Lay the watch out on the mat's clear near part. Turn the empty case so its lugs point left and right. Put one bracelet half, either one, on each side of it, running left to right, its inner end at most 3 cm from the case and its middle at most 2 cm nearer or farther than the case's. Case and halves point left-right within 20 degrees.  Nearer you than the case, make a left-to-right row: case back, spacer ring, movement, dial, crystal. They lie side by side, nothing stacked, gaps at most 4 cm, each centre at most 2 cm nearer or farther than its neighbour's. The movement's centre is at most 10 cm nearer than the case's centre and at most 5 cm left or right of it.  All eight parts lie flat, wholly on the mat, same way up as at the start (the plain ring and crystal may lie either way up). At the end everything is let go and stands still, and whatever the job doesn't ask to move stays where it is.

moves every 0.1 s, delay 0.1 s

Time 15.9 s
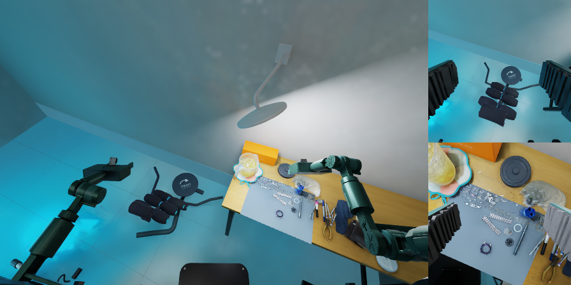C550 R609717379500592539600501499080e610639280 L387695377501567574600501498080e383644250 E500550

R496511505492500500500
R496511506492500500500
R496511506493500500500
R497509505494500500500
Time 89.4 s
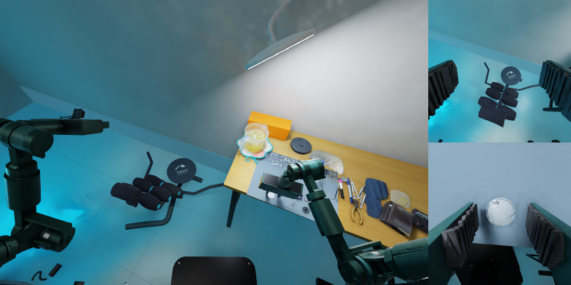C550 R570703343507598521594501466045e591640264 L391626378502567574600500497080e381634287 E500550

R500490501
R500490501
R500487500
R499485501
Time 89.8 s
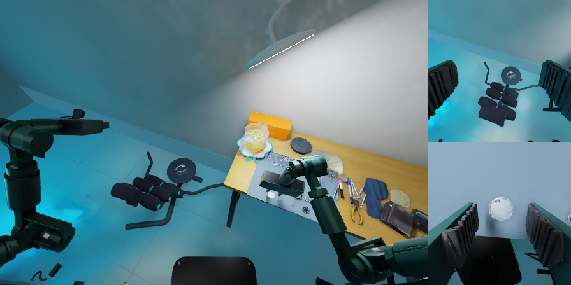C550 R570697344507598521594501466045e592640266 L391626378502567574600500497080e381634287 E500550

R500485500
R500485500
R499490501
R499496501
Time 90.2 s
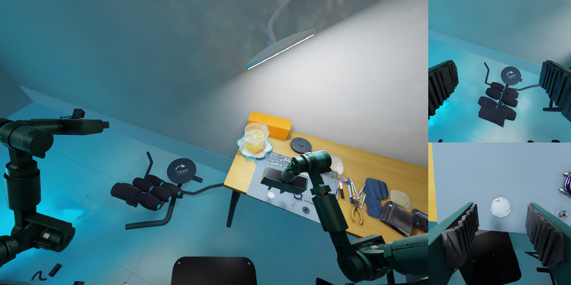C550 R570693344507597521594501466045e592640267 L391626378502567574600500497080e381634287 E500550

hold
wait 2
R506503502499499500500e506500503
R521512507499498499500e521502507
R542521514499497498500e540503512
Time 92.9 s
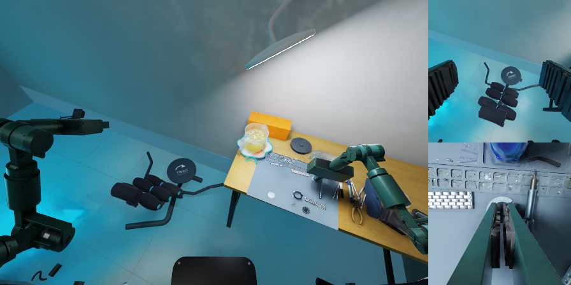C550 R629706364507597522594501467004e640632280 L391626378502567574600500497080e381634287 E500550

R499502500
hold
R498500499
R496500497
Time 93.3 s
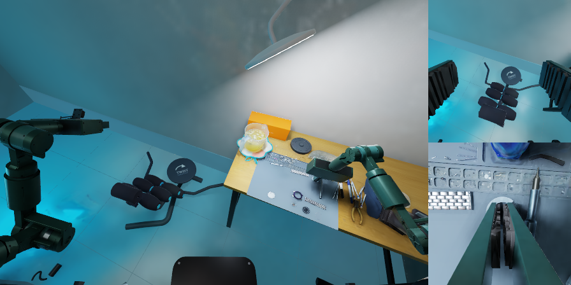C550 R629707364507597522594500467004e639632280 L391626378502567574600500497080e381634287 E500550

R495500497
R495500497
R495499497
R496500497
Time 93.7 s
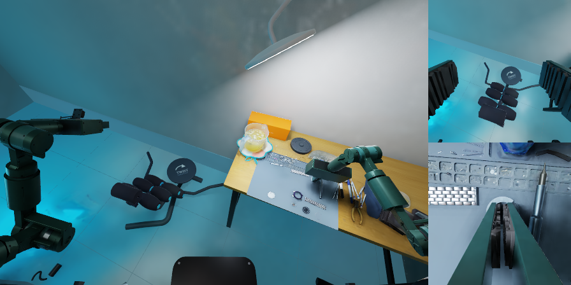C550 R627707363507597522595501467004e639633279 L391626378502567574600500497080e381634287 E500550

R496500497
R496500498
R496500497
R496499498
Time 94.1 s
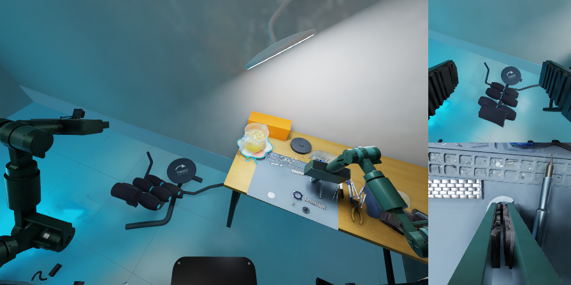C550 R625707362507597522595501467004e638633278 L391626378502567574600500497080e381634287 E500550

R498500499
hold
R500496502
R500492503
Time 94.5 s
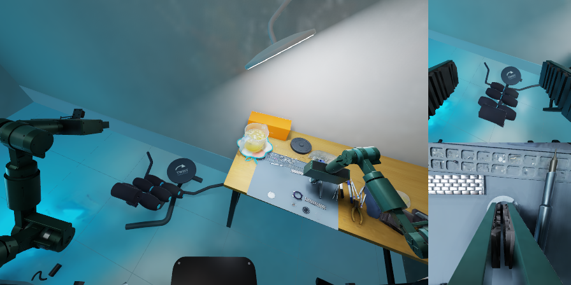C550 R625707362507597522595501467004e638634278 L391626378502567574600500497080e381634287 E500550

R500494502
R500498501
hold
hold
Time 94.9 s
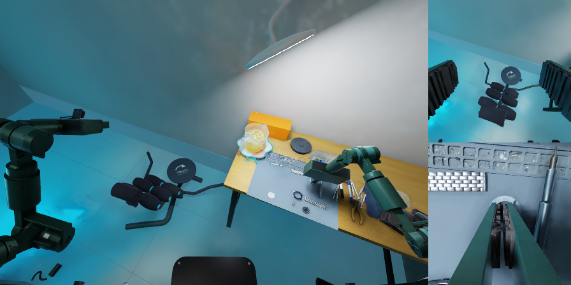C550 R624707361507598521595500468004e638633278 L391626378502567574600500497080e381634287 E500550

R500499500500500500535
R500499501500500500535
R500500501500500500525
R499500500500500500514
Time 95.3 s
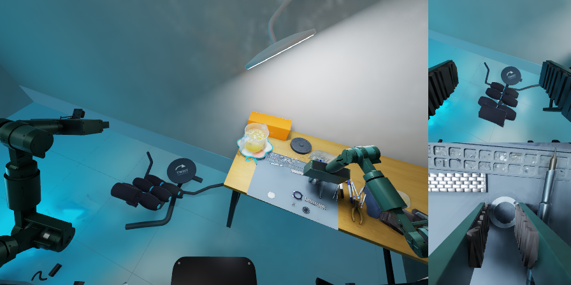C550 R624706361507597521595500468030e638633278 L391626378502567574600500497080e381634287 E500550

hold
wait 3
R502500501
R503500501
hold
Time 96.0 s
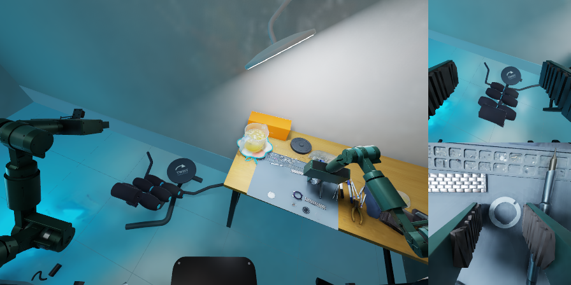C550 R624707361507598521595501467038e638633279 L391626378502567574600500497080e381634287 E500550

hold
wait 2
R500501500
R501503499
R501504499
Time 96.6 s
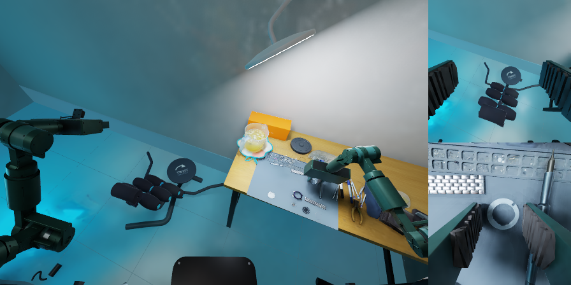C550 R625707362507597521594501467038e638633279 L391626378502567574600500497080e381634287 E500550

R501504499
R501504499
R500502499
hold
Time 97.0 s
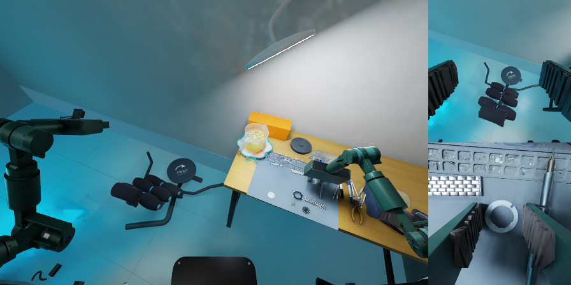C550 R625708362507597522594501467038e638633278 L391626378502567574600500497080e381634287 E500550

hold
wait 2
R500501500500500500484
R500500500500500500484
R500500500500500500492
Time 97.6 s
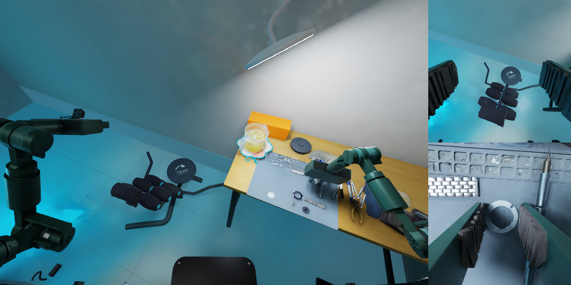C550 R626708362507597522594501466031e638633278 L391626378502567574600500497080e381634287 E500550

R500500501500500500492
R500500501500500500492
R499494500
R499488500
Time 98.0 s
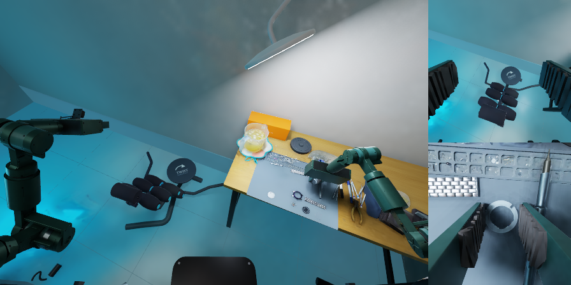C550 R626707362507597521594501466031e638633278 L391626378502567574600500497080e381634287 E500550

R500486500
R500486501
R500486500
R500488500
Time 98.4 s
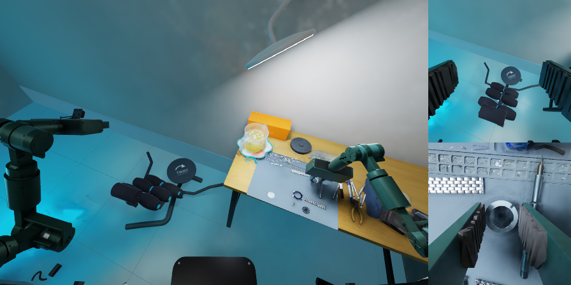C550 R625703361507598521594501467031e639633279 L391626378502567574600500497080e381634287 E500550

R500494501
hold
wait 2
R494501497500497500490e497501498
R479503490499490500490e490506493
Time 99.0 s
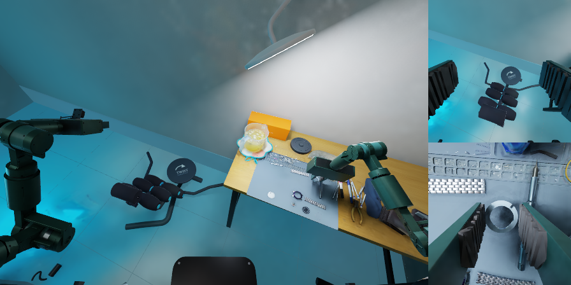C550 R625700361507597521595501467031e639633278 L391626378502567574600500497080e381634287 E500550

R462505481498483500490e479512487
R447506473498477500490e470516481
R439504469499474500490e465516476
R437499467500473501490e462515474
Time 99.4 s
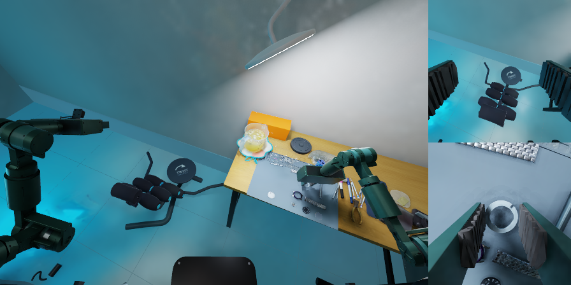C550 R609702353502598521600500495031e631637273 L391626378502567574600500497080e381634287 E500550

R441495468500475501490e462512474
R450493472501479501490e466508477
R461492479501484501490e473505482
R477494487500490501490e483502489
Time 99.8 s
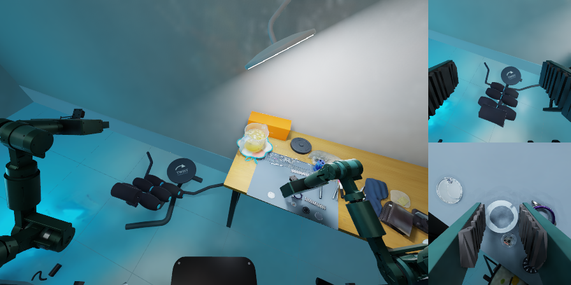C550 R586699341493597521596500529031e617642263 L391626378502567574600500497080e381634287 E500550

R491497495500496501490e493501496
R498500499
hold
hold
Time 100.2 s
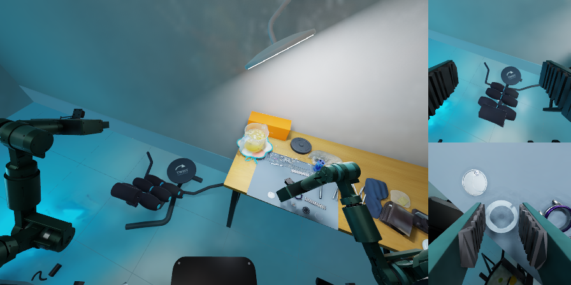C550 R582698339491597521594501535031e613643261 L391626378502567574600500497080e381634287 E500550

hold
R500508501e498500497
R500525501e496501493
R499529499e496501491
R499514498e498500495
R500502500
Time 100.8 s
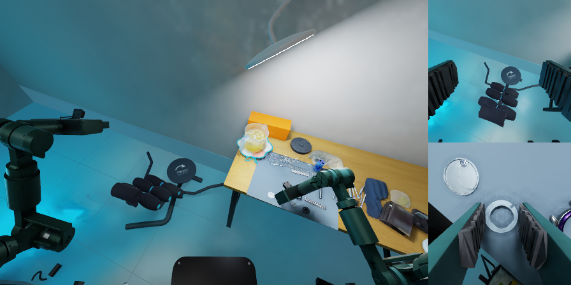C550 R583707338491597521594501535031e612643259 L391626378502567574600500497080e381634287 E500550

hold
hold
hold
R499500500500500500514
R499499500500500500509
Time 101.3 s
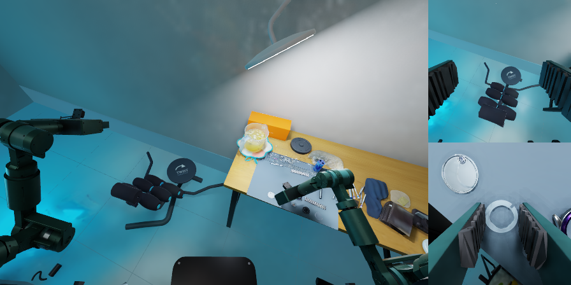C550 R583707338491597521594501535034e612643258 L391626378502567574600500497080e381634287 E500550

R500493500
R500488500
R500486500
R500485500
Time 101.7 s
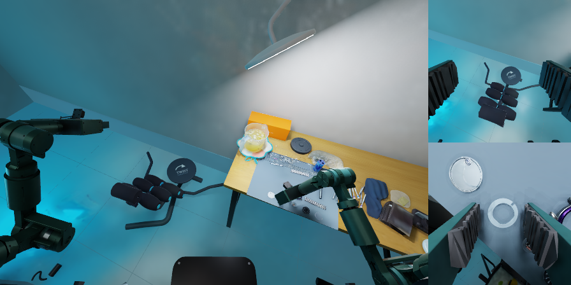C550 R582705338491597520594501535040e612643258 L391626378502567574600500497080e381634287 E500550

R499485500
R499486501
R500486501
R500485500
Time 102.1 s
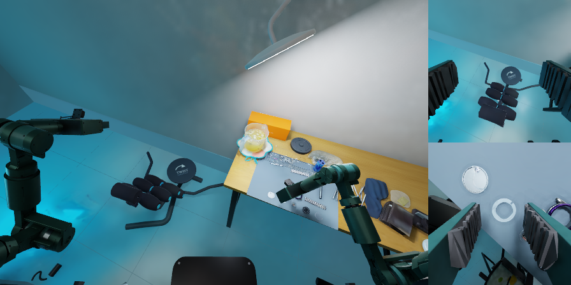C550 R582699338491597520593501536040e612643260 L391626378502567574600500497080e381634287 E500550

R500485500
R500485501
R500491501
R500497500
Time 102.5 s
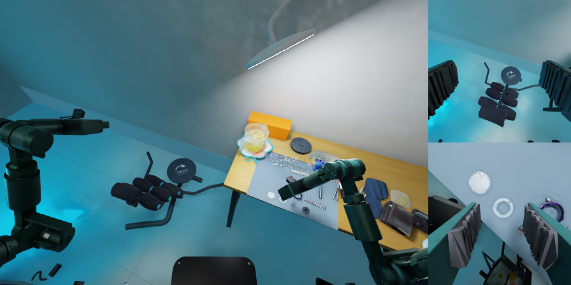C550 R582692338491597521593501536040e612643262 L391626378502567574600500497080e381634287 E500550

hold
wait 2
R500501501500499499500e500499501
R502503505500496499500e501499505
R504506510499492499500e504498510
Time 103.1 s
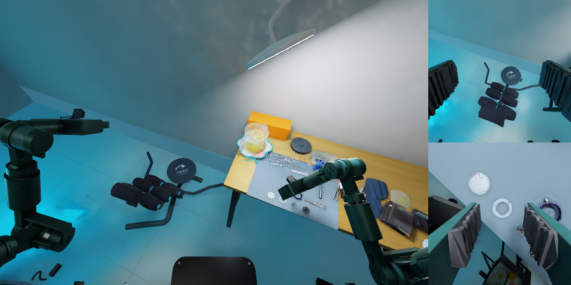C550 R582693338491597520593501537040e612642263 L391626378502567574600500497080e381634287 E500550

R507509513498489498500e507496515
R510510517498486498500e509495519
R513512521498484499500e510494522
R516512524498482499500e512492524
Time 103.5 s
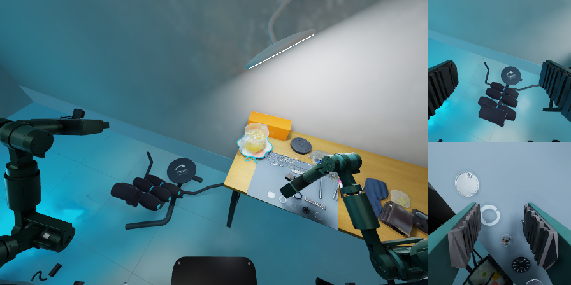C550 R586697344490598516584500554040e615641269 L391626378502567574600500497080e381634287 E500550

R518511525499482499500e513490527
R520509527499482500500e514489527
R522508527499482500500e514487529
R524505528500483501500e514486528
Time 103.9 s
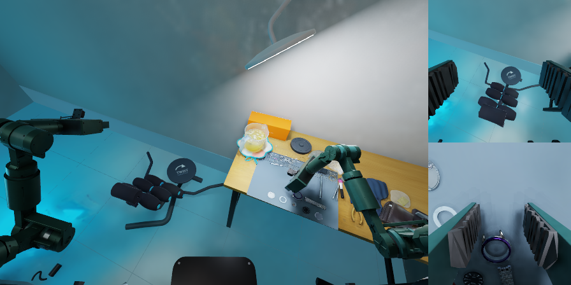C550 R594703354487599510566501575040e620637280 L391626378502567574600500497080e381634287 E500550

R524503526500484502500e513485527
R523501525501485502500e513484525
R522499524501487502500e512484523
R521498521501489502500e511485521
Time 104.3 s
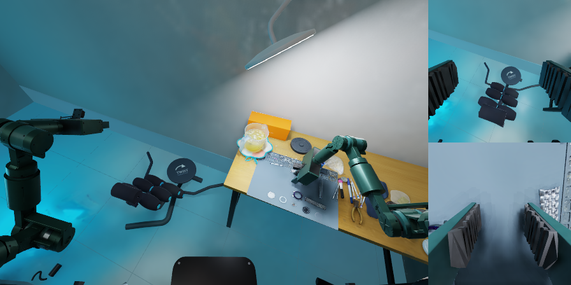C550 R604705365482598507545502589040e626631291 L391626378502567574600500497080e381634287 E500550

R519497518502491502500e510487517
R515497515502492502500e508489513
R511497511501495502500e505491510
R506497507501497501500e503495506
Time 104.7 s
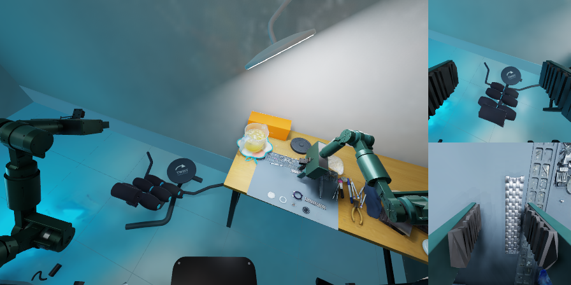C550 R611704372479597506533501594040e630626297 L391626378502567574600500497080e381634287 E500550

R502498503e501498502
hold
hold
hold
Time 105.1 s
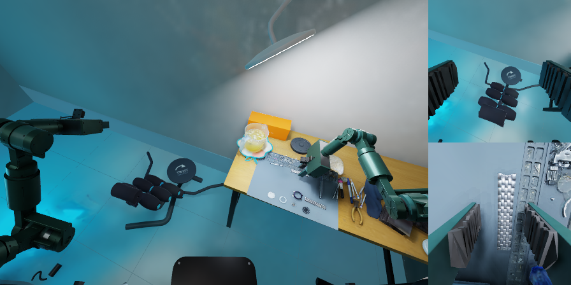C550 R612704373478597507531500595040e630625298 L391626378502567574600500497080e381634287 E500550

hold
R499503500500500500466
R498505501500500500466
R498506501500500500476
R499506501500500500487
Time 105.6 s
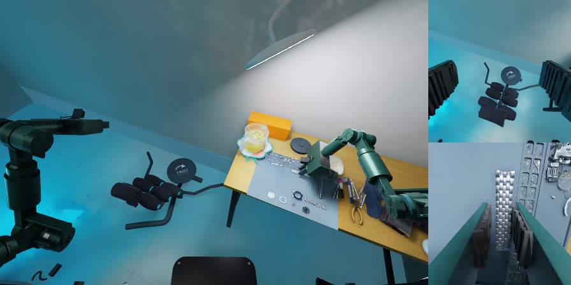C550 R612705373478597507532500595014e630625299 L391626378502567574600500497080e381634287 E500550

R500506500
R500505500
R499503500
R499500500
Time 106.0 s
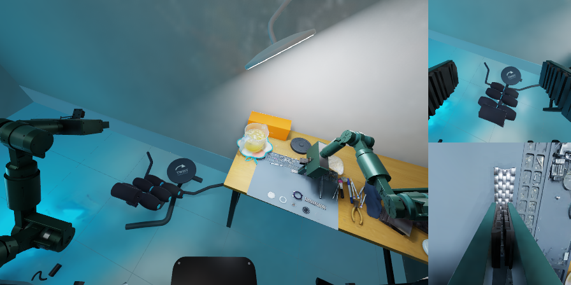C550 R612707374478597507532500595003e629625299 L391626378502567574600500497080e381634287 E500550

R499499498
R499500495
R499500494
R498500494
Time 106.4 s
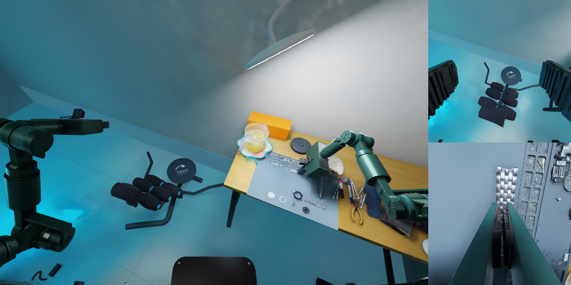C550 R612707373478597508531499595003e630626298 L391626378502567574600500497080e381634287 E500550

R498500495
R498500495
R499500495
R499501495
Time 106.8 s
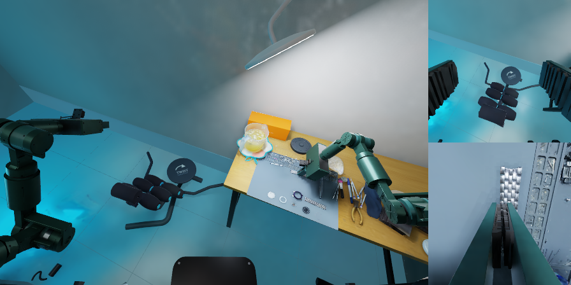C550 R611707371478597508531499595003e630627296 L391626378502567574600500497080e381634287 E500550

R499500495
R499500495
R499500496
R499500497
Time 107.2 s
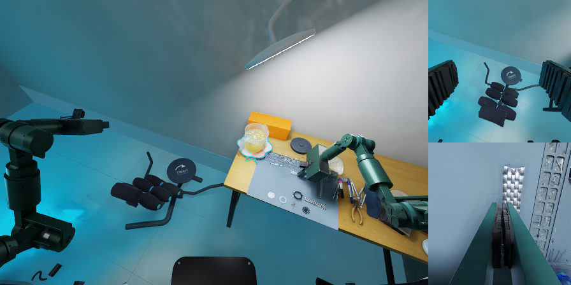C550 R611707369478597508531499595003e630628294 L391626378502567574600500497080e381634287 E500550

hold
hold
R500496501
R501493501
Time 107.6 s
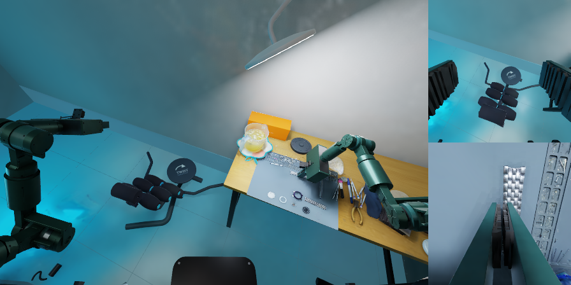C550 R611707368478597508531499595003e630629293 L391626378502567574600500497080e381634287 E500550

R501496500
hold
hold
hold
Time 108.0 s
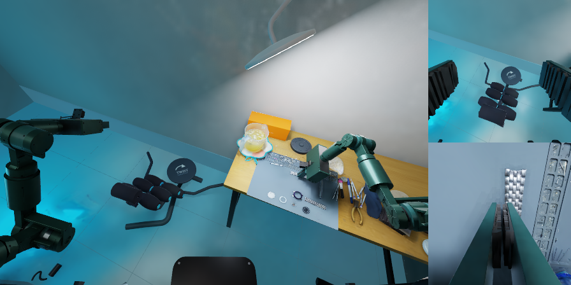C550 R610706368478597507531500595003e630629293 L391626378502567574600500497080e381634287 E500550

R500500500500500500526
R500499500500500500526
R500499500500500500517
R500500500500500500506
